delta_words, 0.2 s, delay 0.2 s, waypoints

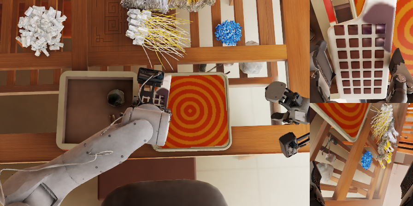R 304 1084 219, -82 48 32, -33 -84 42, 118. L -7 1150 214, 5 94 34, 99 1 -16, 83. Camera 1223, 0 98 20, 100 0 0

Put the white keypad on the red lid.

R right 1 near 1 tipaway 0 L right 76 down 32 away 4 cw 3 close 41
